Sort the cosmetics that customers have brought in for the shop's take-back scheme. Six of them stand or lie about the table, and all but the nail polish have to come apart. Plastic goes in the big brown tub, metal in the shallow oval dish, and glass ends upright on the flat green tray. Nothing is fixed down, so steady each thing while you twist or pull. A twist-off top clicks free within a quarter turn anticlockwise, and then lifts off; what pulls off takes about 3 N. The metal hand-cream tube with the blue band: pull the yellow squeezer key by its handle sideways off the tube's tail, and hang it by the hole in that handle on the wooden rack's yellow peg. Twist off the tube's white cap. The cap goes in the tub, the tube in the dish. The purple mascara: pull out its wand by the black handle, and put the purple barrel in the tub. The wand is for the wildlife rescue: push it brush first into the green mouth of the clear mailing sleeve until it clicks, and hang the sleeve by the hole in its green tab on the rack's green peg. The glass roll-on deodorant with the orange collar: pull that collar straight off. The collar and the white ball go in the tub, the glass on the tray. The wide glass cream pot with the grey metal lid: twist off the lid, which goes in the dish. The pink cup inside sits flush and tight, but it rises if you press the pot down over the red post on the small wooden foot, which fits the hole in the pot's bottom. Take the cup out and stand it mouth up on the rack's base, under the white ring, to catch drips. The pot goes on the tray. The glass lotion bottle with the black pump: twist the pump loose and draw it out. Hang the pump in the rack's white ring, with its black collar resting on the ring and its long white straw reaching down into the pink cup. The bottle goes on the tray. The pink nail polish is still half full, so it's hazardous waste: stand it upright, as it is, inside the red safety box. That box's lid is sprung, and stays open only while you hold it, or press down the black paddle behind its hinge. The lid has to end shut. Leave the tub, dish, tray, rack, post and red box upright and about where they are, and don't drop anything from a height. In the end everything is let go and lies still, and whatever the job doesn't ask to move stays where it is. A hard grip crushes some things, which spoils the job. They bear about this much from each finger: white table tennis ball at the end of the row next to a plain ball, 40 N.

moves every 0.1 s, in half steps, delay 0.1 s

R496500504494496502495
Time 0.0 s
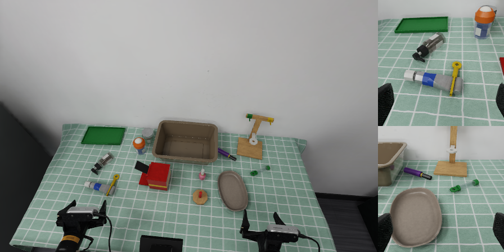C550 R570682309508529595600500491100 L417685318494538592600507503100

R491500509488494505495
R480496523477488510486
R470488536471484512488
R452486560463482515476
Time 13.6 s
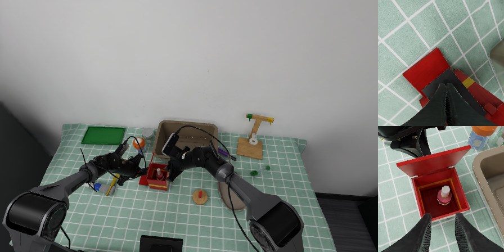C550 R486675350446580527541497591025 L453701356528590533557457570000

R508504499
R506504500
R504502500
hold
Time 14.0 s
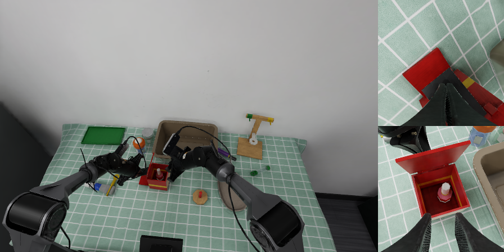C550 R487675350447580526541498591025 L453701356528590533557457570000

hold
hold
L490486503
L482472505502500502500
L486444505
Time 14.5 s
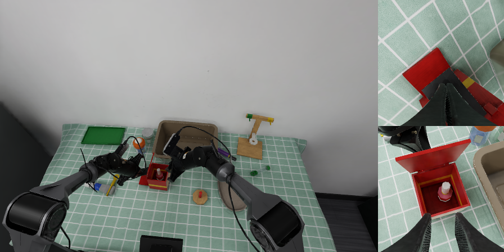C550 R487675350447581526541498591025 L453701356528590532557457570000

L492418507
L516406503
L536408499
L532422494500498500514
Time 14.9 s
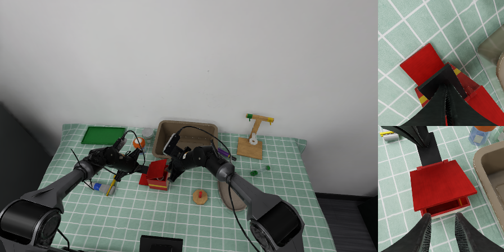C550 R487675350447581526541498591025 L454691356528590532557457570000

L513434491498496502509
L467448488494490504516
L433454489492484505509
R503496508492512507500 L395484487484478507521
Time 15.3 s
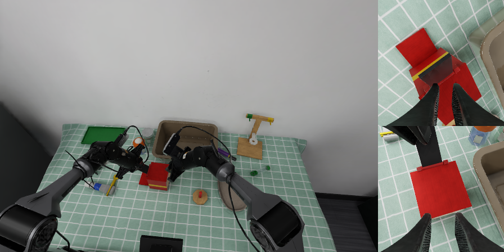C550 R487675350447581526541498591025 L456683353527592529555461574015

R505492514485524511500 L369512487478474508516
R512482529468548524505 L355542484472472508523
R513474539454566535505 L350564478469472508516
R518468551439586546508 L350578475465472509508
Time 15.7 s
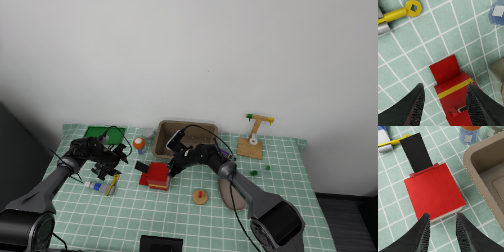C550 R489673353445579527556510583028 L436685351520596520544473586044

R520462557430598555506 L350582475465472509500
R522460561424602559508 L362572476470476508500
R524460562422602564505 L374564475474478506500
R524460562422600566500 L402546481480484503500
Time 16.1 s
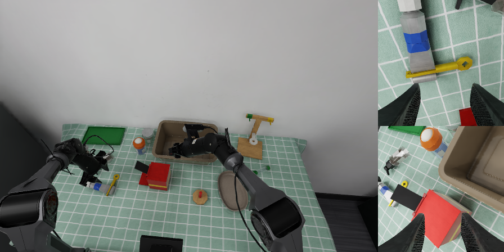C550 R494667363440573532580552532038 L414699348515599505529491595048

R524460562422598566500 L425532485486488503500
R522464557430588563500 L456514495494494502500
R520468551436578559500 L474502500
R515478537453558545500 L484494503
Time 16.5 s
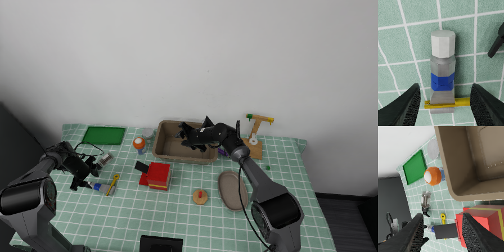C550 R499661373435566539556575466039 L404705345515599497522499598048

R510484529464542535500 L486494505
R503492516479522520500 L486494505
R499496510491512511500 L486494503
R496500502496504504500 L490494503
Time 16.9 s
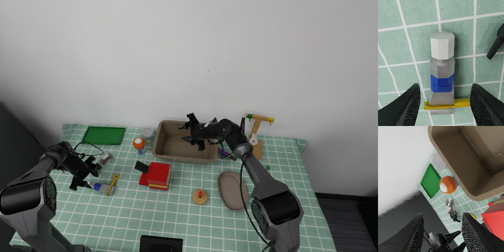C550 R501658378434562542533574441039 L403705345514599498522499598048

R496502500 L494496500
R496502500
R496502500
R496502500
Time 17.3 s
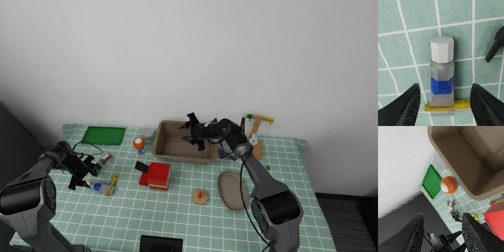C550 R501658378434562542531574440039 L402705345514599498522499597048

hold
hold
hold
hold
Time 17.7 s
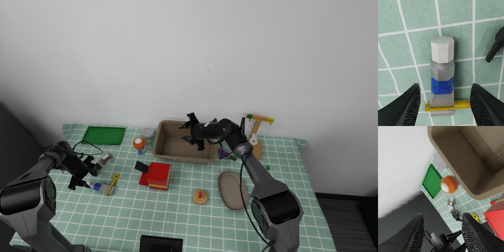C550 R501658378434562542531574440039 L402705345514599498522499597048

L502514498498500502500
L502530498
L506550496
L508566493
L510564495
L510554499
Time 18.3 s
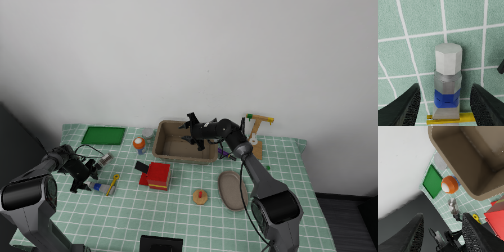C550 R501658378434562542531574440039 L402711344513599496522501598048

L510532501
L510518503
L510510501
L510508501
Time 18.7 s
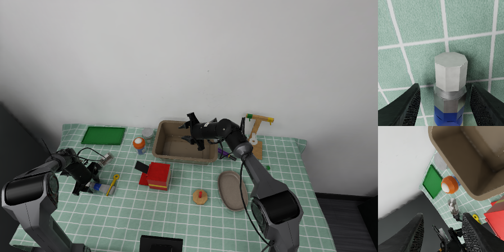C550 R501658378434562542531574440039 L402715344512599496523501597048

L510508499
L510508499
L510508499
L506504500
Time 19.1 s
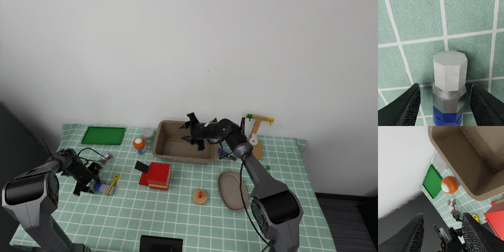C550 R501658378434562542531574440039 L403716344512599496523501597048

hold
hold
hold
L500500500500500502460
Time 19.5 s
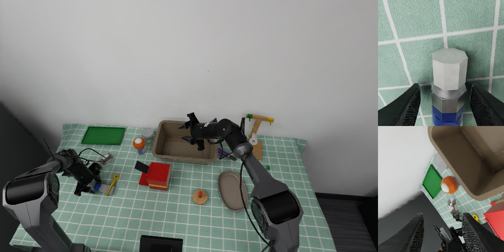C550 R501658378434562542531574440039 L403716344513599496522501597048

L500500500500502502460
L500500500500500500465
L498500500500500500472
L498500500500500500472
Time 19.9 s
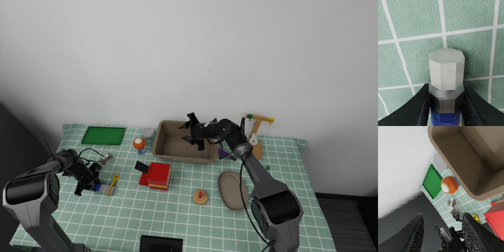C550 R501658378434562542531574440039 L403717344513599497523500597028

L498500500500500500472
L498478500
L498458500
L505430512508510503490
L512406525515520507490
L532406556531548514490
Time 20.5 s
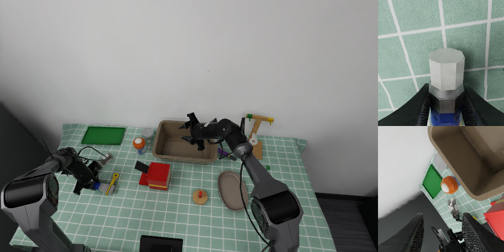C550 R501658378434562542531574440039 L404713344513599497523500597028

L552414579543574519490
L571422599554596526490
L580422617562604532490
L587414626569608535490
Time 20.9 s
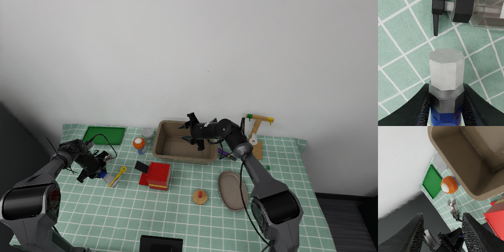C550 R501658378434562542531574440039 L414701355506599514561485578028

L591408630571610539490
L601396627569610539490
L607388625567608539490
L618380610565604538490
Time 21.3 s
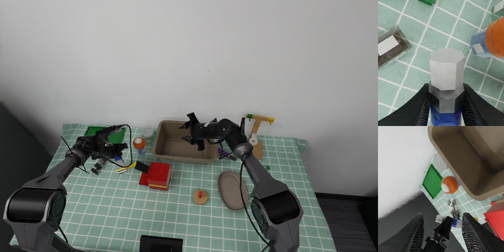C550 R501658378434562542531574440039 L429689375507590543596483521028

L629382595562598532490
L640394574570582529490
L645402562582568526490
L631424545588548526490
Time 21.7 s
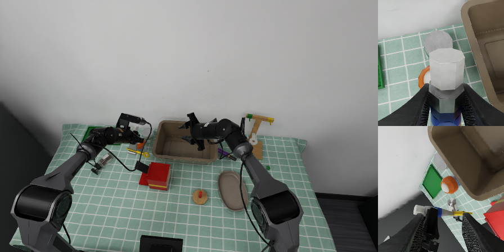C550 R501658378434562542531574440039 L451675389522574564593503464028

L614442530590532526490
L599462513590526532490
L594474501591528540490
L592482492588530548490
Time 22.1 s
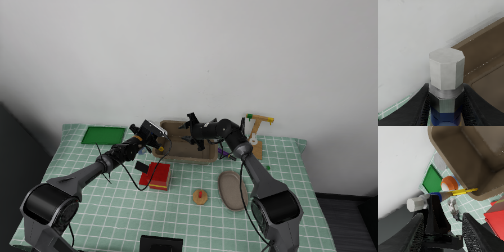C550 R501658378434562542531574440039 L470671392529545585580537453028

L591484484584532550490
L577480483569526541490
L561476486554520532490
L536470493535512518490
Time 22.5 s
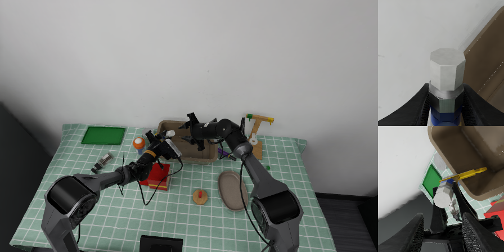C550 R501658378434562542531574440039 L484674389536520591557573461028

L516468499523506506490
L506468502514502499490
L504472502512502497490
L504474502510502497490
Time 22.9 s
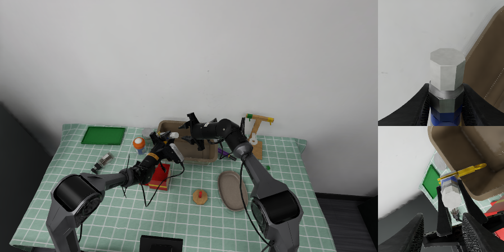C550 R501658378434562542531574440039 L487673388539515591551579466028

L504474502510502497490
L502478502508500497490
L502482502
L500486502
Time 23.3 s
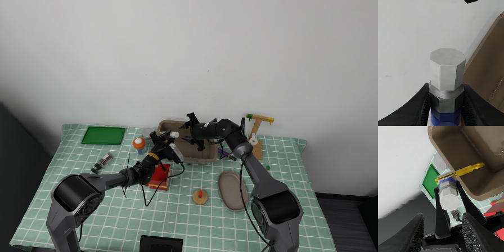C550 R501658378434562542531574440039 L487672388539512591551580468028

L500490502
L500490502
L500492502
L500492502
L500494500
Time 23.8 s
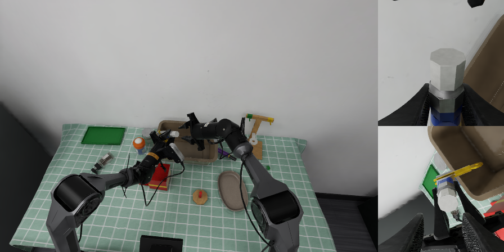C550 R501658378434562542531574440039 L487671388539511591551580468028

L500496500
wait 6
R490512507
R481524513
R469538522
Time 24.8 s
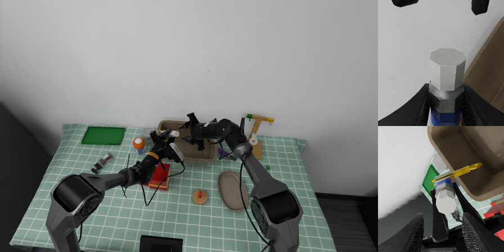C550 R501660378434562542531574440039 L488670388539510591551580469028

R460542527
R462530525
R465518522
R475508514
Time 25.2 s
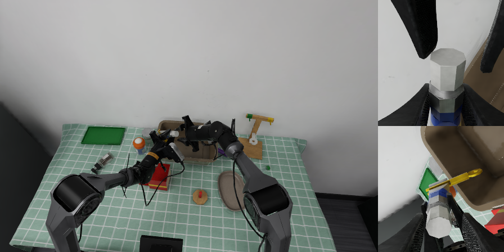C550 R496667382434563542531573439039 L487671388539511591551580469028

R486498507
R494492504
R496490502
R496492502
